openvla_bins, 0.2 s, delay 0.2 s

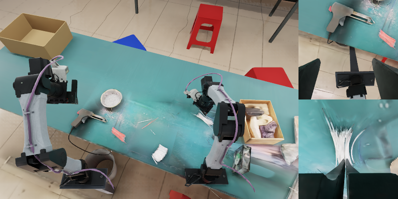R 330 85 1044, -1 49 87, 70 -62 36, 1. L -372 7 788, 2 7 100, 100 1 -2, 87. Camera 978, 0 -53 -85

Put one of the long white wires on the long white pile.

128 128 128 128 127 128 0 128 128 128 128 128 128 255
